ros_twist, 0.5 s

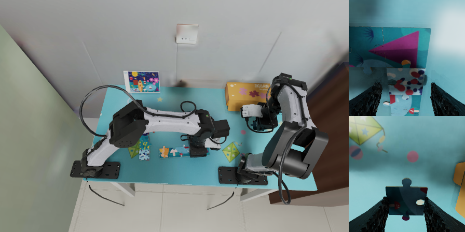R 193 -373 108, -1 0 -100, 100 -9 -1, 44. L 102 -110 22, 0 2 -100, -99 -13 0, 61. Camera -195 -25 826, 50 1 -87, 4 -100 1

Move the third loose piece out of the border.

right_twist: {linear: {x: 0.000, y: 0.000, z: 0.000}, angular: {x: 0.00, y: 0.00, z: 0.00}}
right_gripper: {position: 0.031}
left_twist: {linear: {x: -0.005, y: 0.012, z: -0.013}, angular: {x: 0.06, y: 0.02, z: 0.00}}
left_gripper: {position: 0.060}
